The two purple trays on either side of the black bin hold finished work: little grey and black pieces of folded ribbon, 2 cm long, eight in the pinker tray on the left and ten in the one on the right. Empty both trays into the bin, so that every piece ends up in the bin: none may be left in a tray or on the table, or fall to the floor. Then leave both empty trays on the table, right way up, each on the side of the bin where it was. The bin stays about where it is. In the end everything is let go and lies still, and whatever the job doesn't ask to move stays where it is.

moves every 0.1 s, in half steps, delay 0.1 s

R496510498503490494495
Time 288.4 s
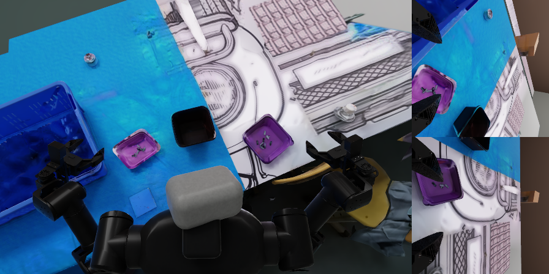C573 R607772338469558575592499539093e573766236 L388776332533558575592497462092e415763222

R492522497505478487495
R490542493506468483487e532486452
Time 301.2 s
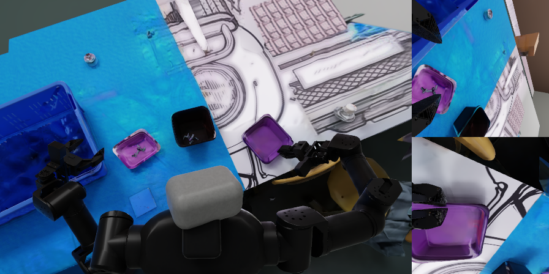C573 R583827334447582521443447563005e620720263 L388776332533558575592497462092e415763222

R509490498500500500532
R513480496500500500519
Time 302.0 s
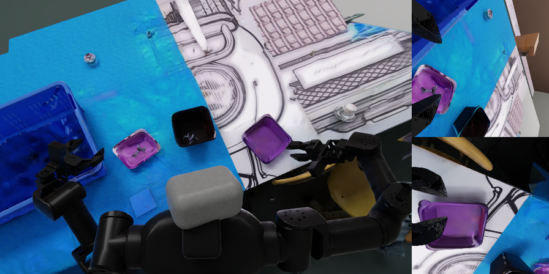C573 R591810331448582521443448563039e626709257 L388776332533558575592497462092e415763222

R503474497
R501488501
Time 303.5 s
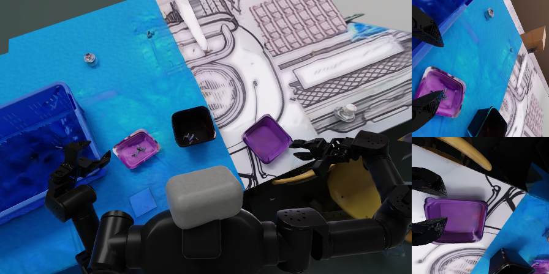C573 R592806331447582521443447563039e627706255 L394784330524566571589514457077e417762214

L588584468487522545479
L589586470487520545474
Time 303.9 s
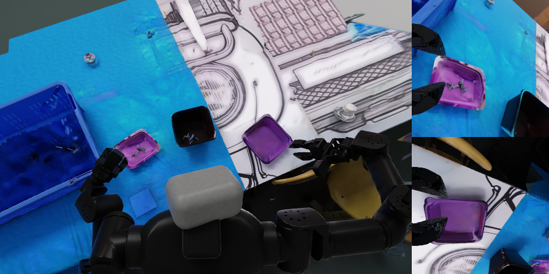C573 R592806331447582521443447563039e627706255 L407800325506577564575539446047e415756203

L593588469485522540500e474498516
L582574474489520535500
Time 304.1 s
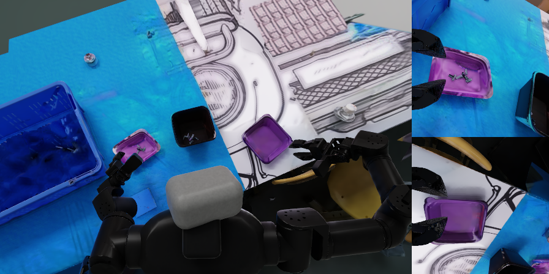C573 R592806331447582521443447563039e627706255 L416810322494580559561550439041e413755203

L572562478492516527500
L540534490495508515500
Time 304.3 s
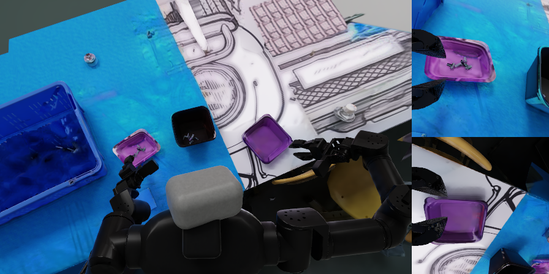C573 R592806331447582521443447563039e627706255 L421815320490581558554553435040e413756204

L522516494
L504500502
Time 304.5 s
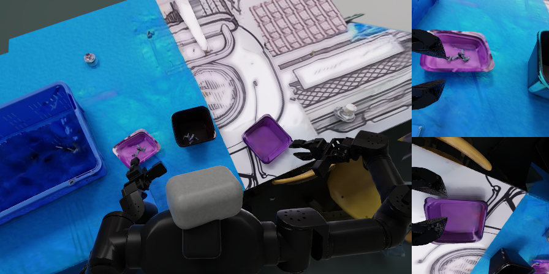C573 R592806331447582521443447563039e627706255 L425818319488582556550554433040e414757206

hold
hold
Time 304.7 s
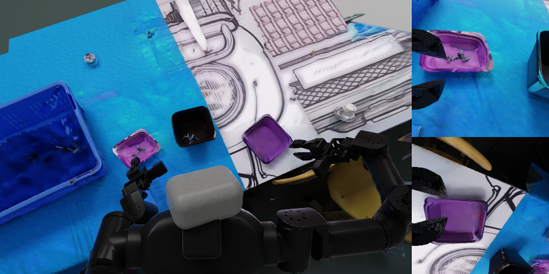C573 R592806331447582521443447563039e627706255 L425818319488582556550554433040e414757206

hold
L499522520
L498542537
L494546538500500500481
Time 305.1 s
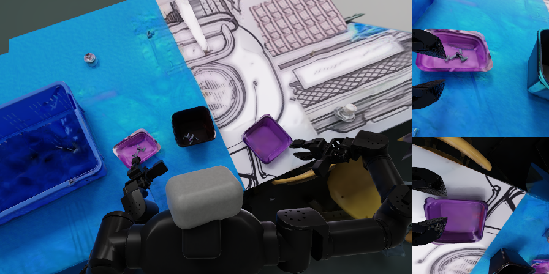C573 R592806331447582521443447563039e627706255 L425821321488582556550554432040e415758208

L492538532500500500481
L491522517500498500464
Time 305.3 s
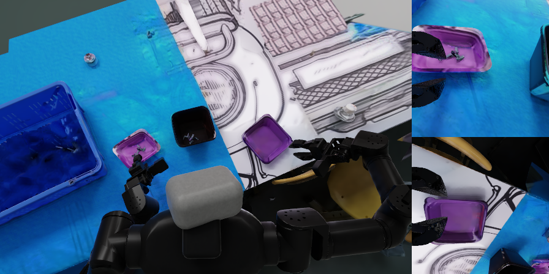C573 R592806331447582521443447563039e627706255 L425825325488582556550554432031e416760211

L494506505500498500473
L499500501500500500484
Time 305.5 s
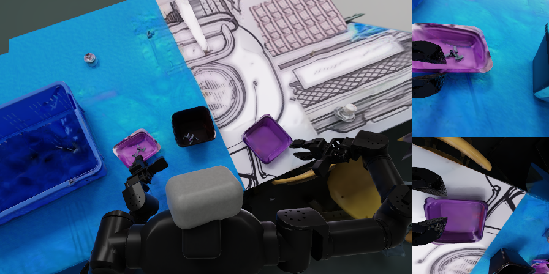C573 R592806331447582521443447563039e627706255 L425827326488582556550554433009e416761212

hold
hold
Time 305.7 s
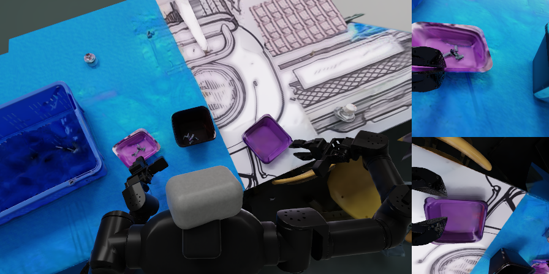C573 R592806331447582521443447563039e627706255 L425827326488582556550554433002e416761212

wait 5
L501470501500502500498
L503440503500504500498
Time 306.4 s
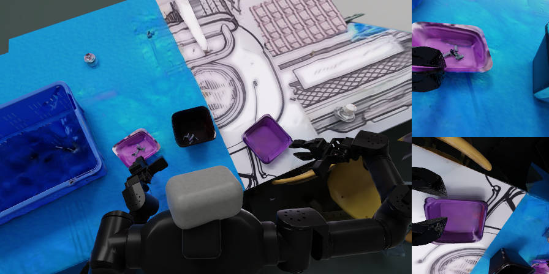C573 R592806331447582521443447563039e627706255 L424826326488582555550553432002e415760212

L518408516498526504498
L532394523495546510498
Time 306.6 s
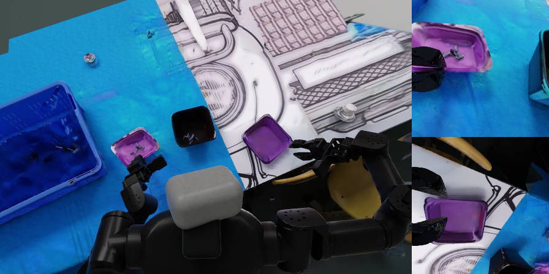C573 R592806331447582521443447563039e627706255 L425820326490583555548552429002e412759214

L533398533497556514498
L535414536494558514498
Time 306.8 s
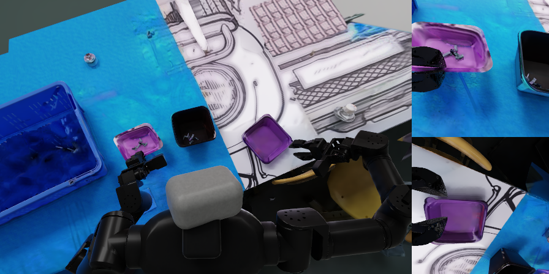C573 R592806331447582521443447563039e627706255 L429810329498584554532552421002e403756218

L531422540494558514498
L526422546497556514498
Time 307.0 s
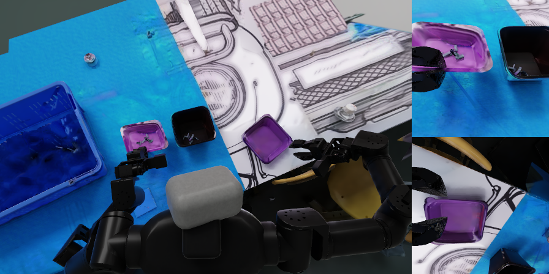C573 R592806331447582521443447563039e627706255 L433802331506586550512550414002e394752225

L523434549495556515498
L523446552495556515498
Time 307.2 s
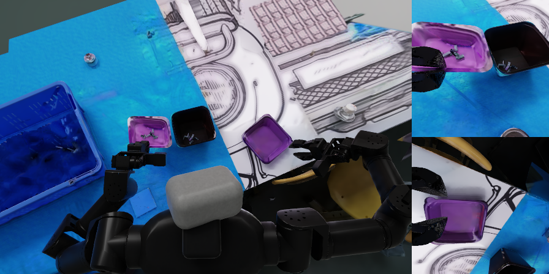C573 R592806331447582521443447563039e627706255 L438794336514588544486546412002e387747235

L520462558495556515498
L524474559494556514498
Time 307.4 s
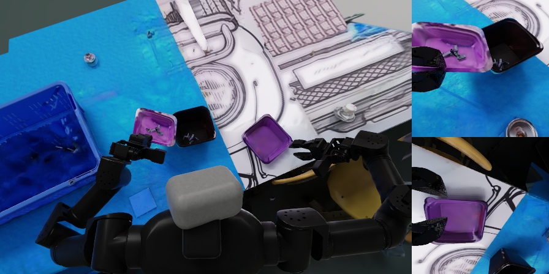C573 R592806331447582521443447563039e627706255 L441791340517590541470544415002e384744241

L526486561494554514498
L528492564494554514498
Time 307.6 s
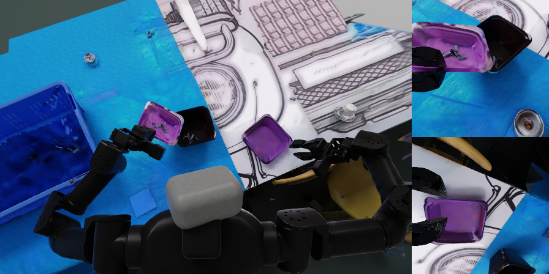C573 R592806331447582521443447563039e627706255 L444789345521592534451540422002e383742251

L530502557494548511498
L529508552494540508498
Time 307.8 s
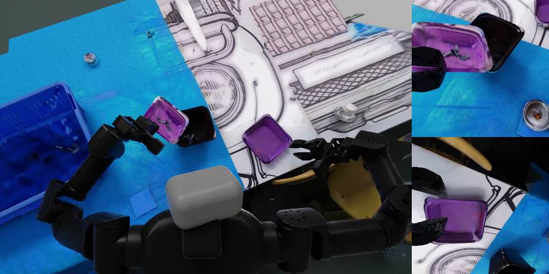C573 R592806331447582521443447563039e627706255 L446789351522594527435535433002e385740261

L516508529496520504498
L505502512
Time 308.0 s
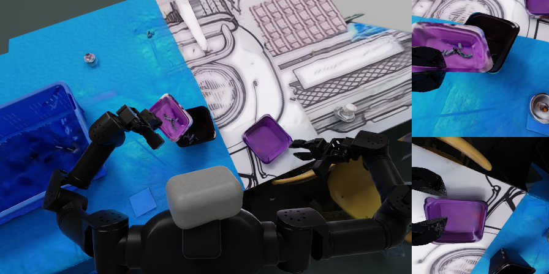C573 R592806331447582521443447563039e627706255 L449790355523595523426532440002e388739268

L504502499
L503502497
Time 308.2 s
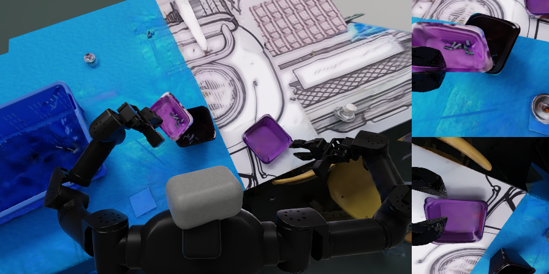C573 R592806331447582521443447563039e627706255 L449790356523595523426532441002e388739270

L503502497
L503502497
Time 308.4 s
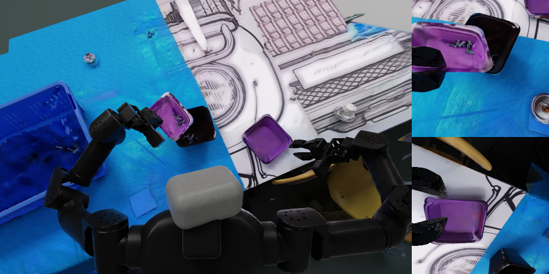C573 R592806331447582521443447563039e627706255 L449790356523595523426532441002e388739270

hold
hold
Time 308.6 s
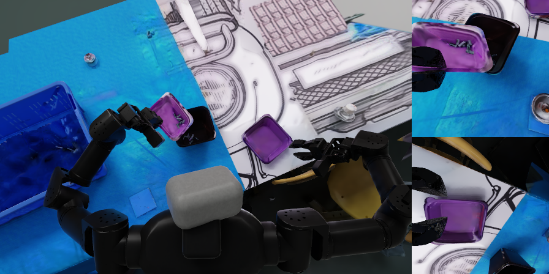C573 R592806331447582521443447563039e627706255 L449790356523595522426532441002e389739270

hold
L504490513502512511498
L505480526505522526498
L510470540511530533498
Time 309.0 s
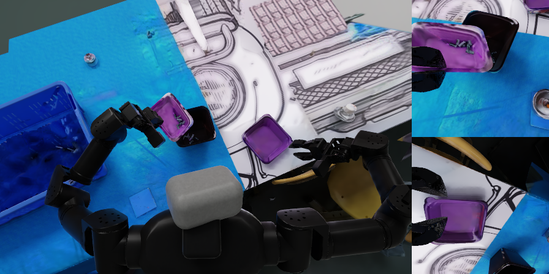C573 R592806331447582521443447563039e627706255 L449789356518596521421527445002e390738273

L515470543514534536498
L520474539515534535498
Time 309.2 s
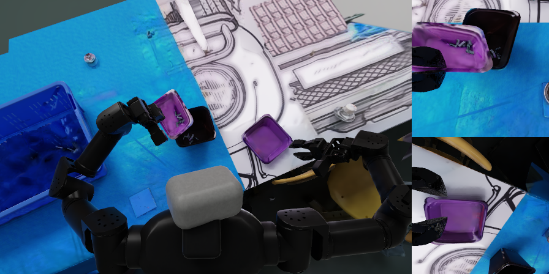C573 R592806331447582521443447563039e627706255 L450786360509597524412519456002e393736279

L522476536520534533498e519464550
L524478529521536532498e511464539
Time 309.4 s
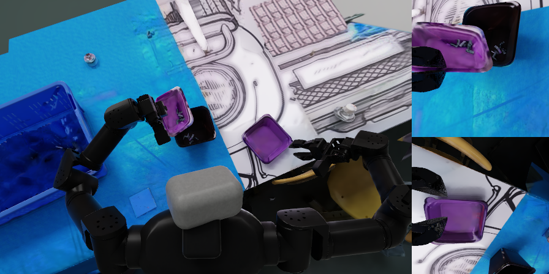C573 R592806331447582521443447563039e627706255 L452784364500596529406510468002e396734284

L524478524523536534498
L528482518527536530498
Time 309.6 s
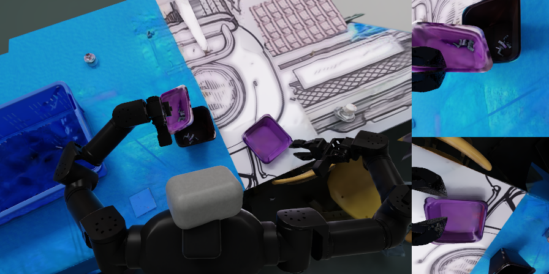C573 R592806331447582521443447563039e627706255 L454781368491592539401498483002e398730288

L532484511527538527498
L528488501529536525498
